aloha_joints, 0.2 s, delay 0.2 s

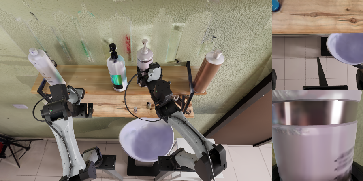R joints 32 69 60 17 12 -2, 368 -38 427, 93 34 14, 34 -94 0, 73. L joints 21 63 91 -93 10 19, 187 271 310, 45 -1 -89, -1 -100 1, 98. Camera -144 -17 990, 55 3 -83, 2 -100 -2
[0.370, 1.092, 1.580, -1.620, 0.176, 0.339, 1.00, 0.565, 1.204, 1.049, 0.303, 0.216, -0.034, 0.75]

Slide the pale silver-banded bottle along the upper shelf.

[0.370, 1.092, 1.580, -1.620, 0.176, 0.339, 1.00, 0.433, 1.135, 1.078, 0.206, 0.077, -0.013, 0.68]
